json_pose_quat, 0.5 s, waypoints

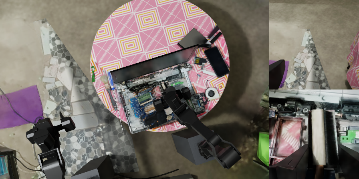R 323 -214 31, 61 5 -79, 9 -100 1, 28. L 356 318 278, 77 2 -64, 3 -100 1, 86. Camera 227 -12 1511, 11 -3 -99, -31 -95 0
{"right": {"position": [0.323, -0.214, 0.031], "rotation": [0.011, -0.946, -0.043, -0.322], "gripper": 0.028}, "left": {"position": [0.356, 0.318, 0.278], "rotation": [0.002, -0.905, -0.016, -0.425], "gripper": 0.086}}

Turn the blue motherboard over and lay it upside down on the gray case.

{"right": {"position": [0.321, -0.211, 0.049], "rotation": [0.028, -0.946, -0.037, -0.320], "gripper": 0.000}, "left": {"position": [0.359, 0.311, 0.276], "rotation": [-0.011, -0.902, -0.021, -0.431]}}
